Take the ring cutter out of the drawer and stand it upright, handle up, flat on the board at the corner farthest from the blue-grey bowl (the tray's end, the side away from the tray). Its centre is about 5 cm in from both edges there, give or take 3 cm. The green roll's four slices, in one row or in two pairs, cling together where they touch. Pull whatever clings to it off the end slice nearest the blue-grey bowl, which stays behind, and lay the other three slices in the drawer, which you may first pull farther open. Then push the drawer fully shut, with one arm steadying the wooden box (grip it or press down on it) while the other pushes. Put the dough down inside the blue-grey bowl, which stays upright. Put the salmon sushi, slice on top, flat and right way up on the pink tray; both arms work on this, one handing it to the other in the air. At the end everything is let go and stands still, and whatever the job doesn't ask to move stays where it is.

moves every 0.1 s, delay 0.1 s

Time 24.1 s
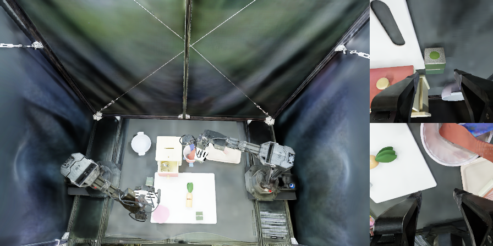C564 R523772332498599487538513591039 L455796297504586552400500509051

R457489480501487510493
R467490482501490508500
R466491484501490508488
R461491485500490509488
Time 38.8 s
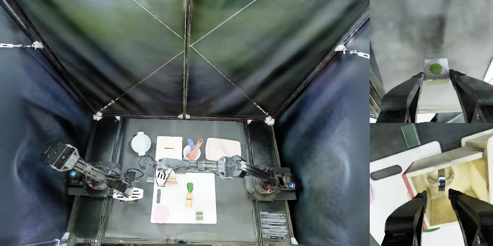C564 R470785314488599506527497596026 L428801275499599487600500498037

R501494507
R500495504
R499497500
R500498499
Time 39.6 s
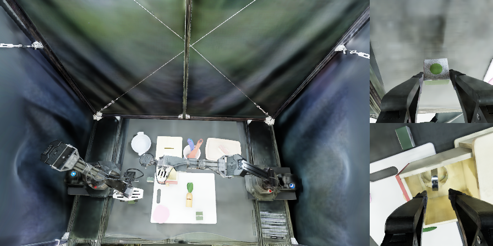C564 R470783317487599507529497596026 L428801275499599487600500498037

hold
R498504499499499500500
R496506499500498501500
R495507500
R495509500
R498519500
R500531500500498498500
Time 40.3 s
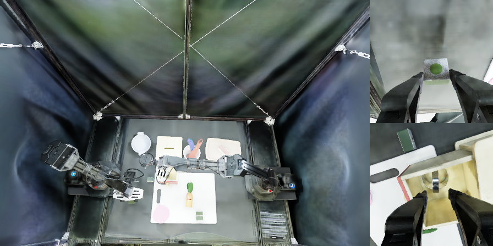C564 R469783317485599507528497596026 L428801275499599487600500498037

R501536499500498498500
R502535499500499497500
R502529500
R502525500
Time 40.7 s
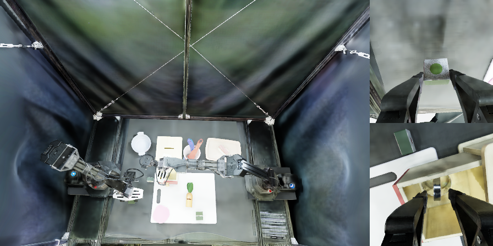C564 R468790317484599507528498596026 L428801275499599487600500498037

R502520500
R503518499
R502516500500499498474
R502514500500499498474
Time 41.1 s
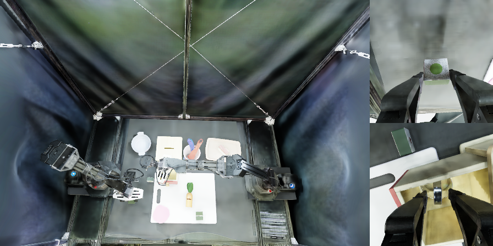C564 R469792317485599507528498596026 L428801275499599487600500498037

R502513500500499498487
R502512499500499498492
R502512500500499498492
R502512500500499498492
R502512500
R502512500
R501497500
R500482500500499499492
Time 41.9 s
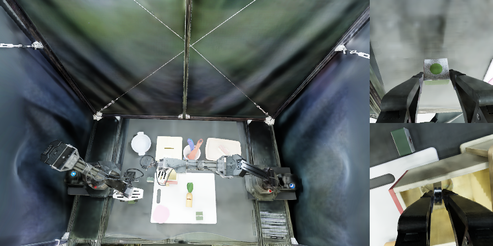C564 R469792317485599507528498596009 L428801275499599487600500498037

R498469501
R497474501
R499472500500495502492
R500467499500491502492
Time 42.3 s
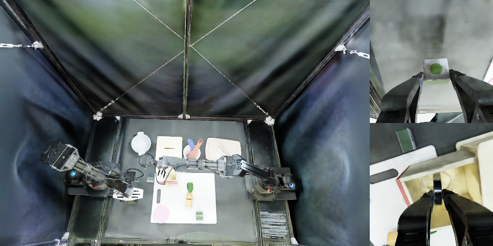C564 R469785317486599507527497596009 L428801275499599487600500498037

R500456499500489504492
R499462499500493504492
R508469499500492503492 L506486502
R518475498500488501492 L512473504499500499490
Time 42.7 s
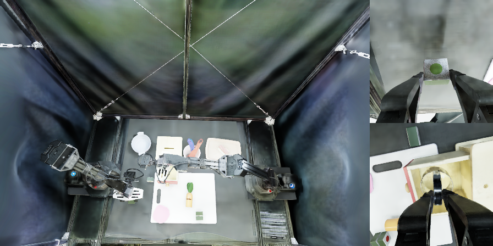C564 R469776316484599506517497598009 L428801275499599487600500498037

R525474498500486500492 L517463505
R518482499499490500492 L514472505
R524486498499489500492 L516480509
R532489497500486500492 L520483513
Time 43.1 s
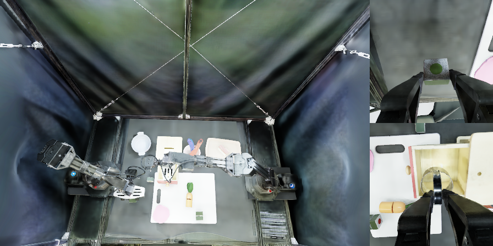C564 R475768314484599504503497600009 L431792276500599486600500498037

R531488496500486500492 L521485514
R533490495500485500492 L521488515
R537495494499484500492 L521490515500500501490
R535496495499486500492 L520491514
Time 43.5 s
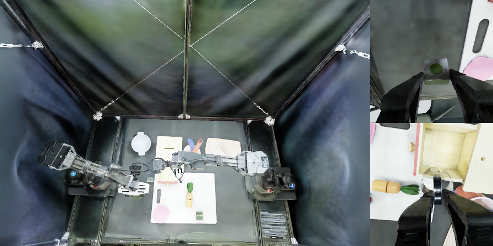C564 R487765312484599501483496599009 L438786281500599486600500498037

R535497494499486500492 L522490515
R538499494499484500492 L524489516
R534499494499486500492 L522489515
R533502489499486499492 L522489515
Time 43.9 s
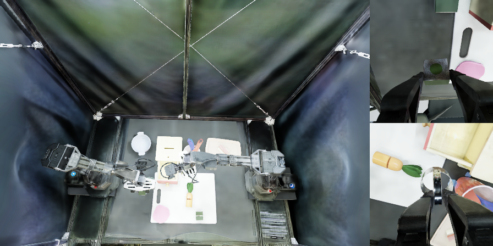C564 R500763308484599498465496594009 L445784285499599486600501498037

R535505484500484498492 L524488516499500500490
R531505483500485499492 L522488515
R529507475499484499492 L523488516
R528510470499483499492 L524487516
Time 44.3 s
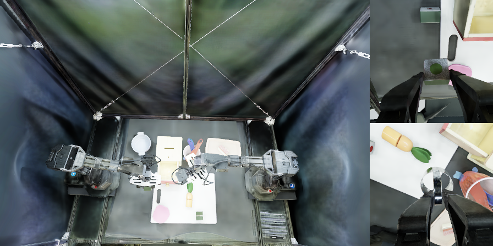C564 R511762304484599496450496586009 L452780290498599486600501498037

R524512470499484498492 L522488515
R521513467499483498492 L523488516499500498490
R520515464499483498492 L524488517
R518515466499484498492 L523488516
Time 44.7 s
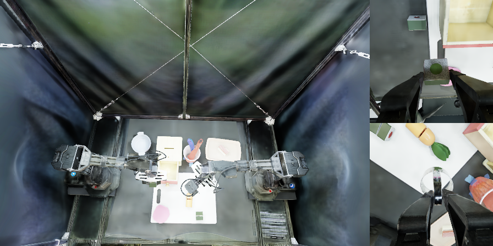C564 R520764294485599493434496575009 L459777294498599485600501497037

R517516463499484498492 L523488516
R517517462500483498492 L524489517
R515516465500484498492 L522489516
R516518464500483498492 L522492517
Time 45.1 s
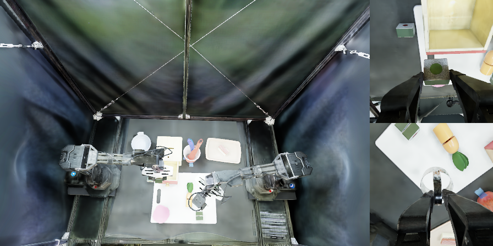C564 R525768281487599490421496561009 L467774299499599485600501497037

R517519464500483498492 L524493517499500499490
R516518467500484498492 L523494517
R515523470500485497492 L517497513
R513526475500487497492 L512501510
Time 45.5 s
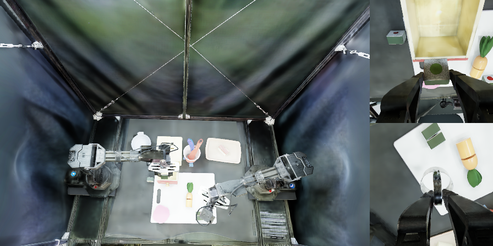C564 R531772269489599488411495546009 L474774304498599484600501497037

R511528478500488496492 L509502507
R510527482501490495492 L507501507
R509524485501492495492 L506500506
R506523490501494496492 L504501506
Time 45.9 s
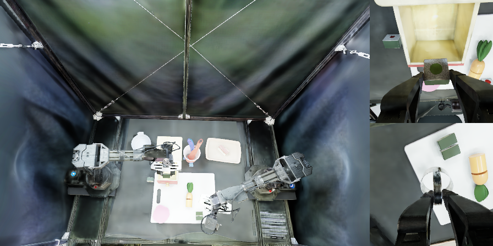C564 R534777263491599487406496534009 L476776305497599484600502497037

R505523493500495497492 L503503505
R504521495500496498492 L501504504
R504520496500497498492 L499506504
R504520496501497497492 L498506504
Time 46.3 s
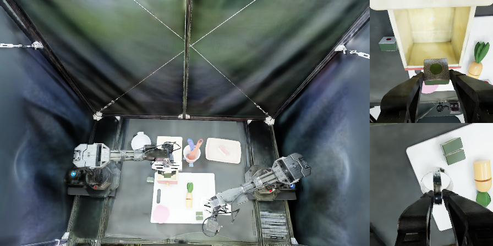C564 R534781261491599486405495530009 L477777306499599484600501497037

R505520496501497497492 L497506504
R505519496500497497492 L497506503
R505516497500498497492 L498503503
R504513497501499496492 L498501503
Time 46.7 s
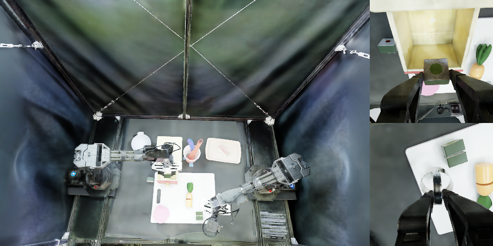C564 R534784261490598486404494528009 L477780306499599484600500497037

R504512498501499496492 L498499504
R504511497501499496492 L498499503
R503510497501499497492 L498499503
R504510497501499497492 L499499504
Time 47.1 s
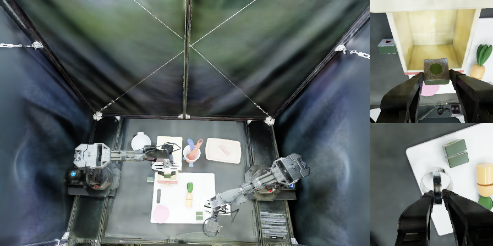C564 R534784261490599486404495528009 L477780306499599484600501497037

R503507497 L499498503
R502504498 L499498502
R501502499
hold
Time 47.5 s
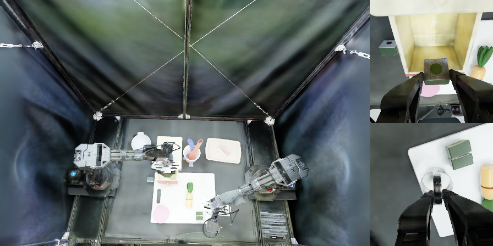C564 R535786260493599486404497527009 L476780307499599484600501497037

L501498500
hold
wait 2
L500514500500500501490
L499530500
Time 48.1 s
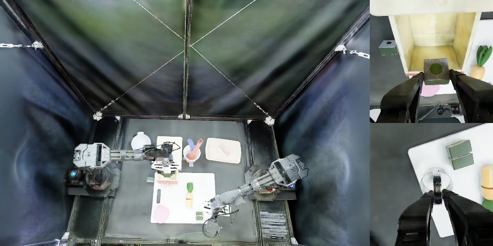C564 R535787260493599486404497527009 L477780307499599484600500497037

L499542499
L499547499
L499543499
L499538499
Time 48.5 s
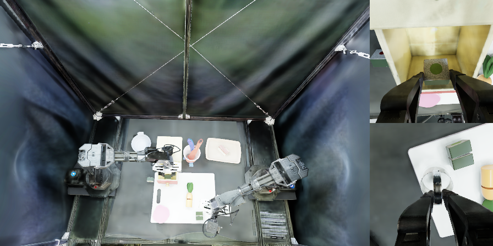C564 R535787260493599486404497527009 L477790307500599484600500497037

L498528499499501502490
L498522499
L498514499
L498511499
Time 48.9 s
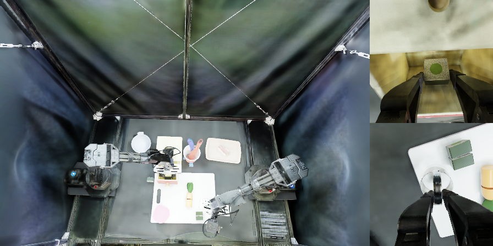C564 R535787260493599486404497527009 L477800307499599484600500496037

L498507499500500501514
L498506499500500501508
L498505500500499501505
L498505500
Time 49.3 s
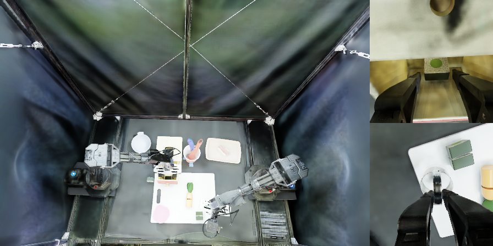C564 R535787260493599486404497527009 L477801307499599484600500496046

L498504499
L499503499
L499502499
hold
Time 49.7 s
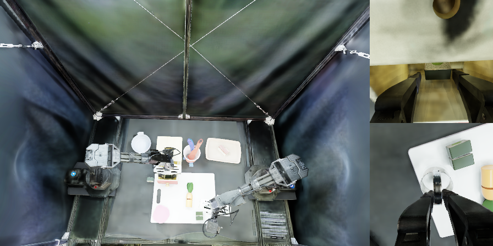C564 R535787260493599486404497527009 L476802307499599484600501496045

L505491501500500498500
L510482501500500496500
L510477501500500496500
L509473501500500496500
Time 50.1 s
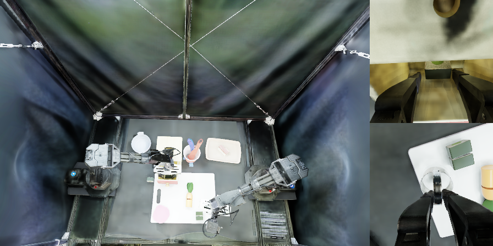C564 R535787260493599486404497527009 L477801307499599483600501496045

L507470501500500497500
L506468501500500497500
L506464501501499497500
L506460502501499497500
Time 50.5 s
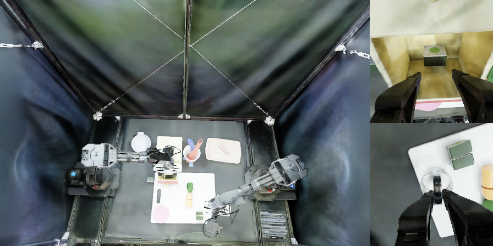C564 R535787260493599487404497527009 L477793306499599483600500496045

L504455500501504497500
L504453498502509496500
R501502500 L502461489503515496500
R502505499 L501470479504520495500
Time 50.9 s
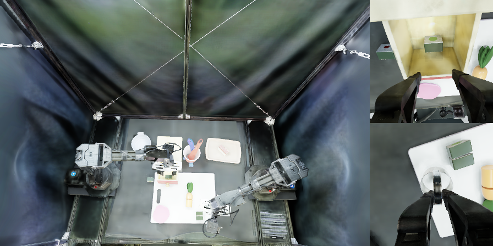C564 R535787260493599487404497527009 L477782307499599484600499492045

R501505499 L496484469504524496500
R502505498 L494493466503524497500
R501510499 L493499467503524498500
R500515499 L494502468503523497500
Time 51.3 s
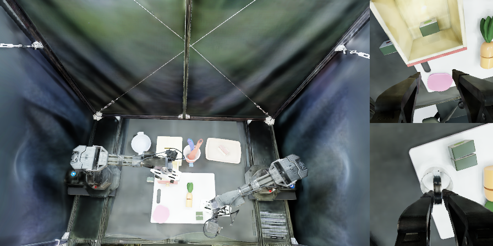C564 R536789260493599487404497526009 L475778298498599488594498466045

R499514499 L495504468504523497500
R500510499 L495505468504524496500
R501506499 L495509468503524497495
R500504499 L495512468503524499495
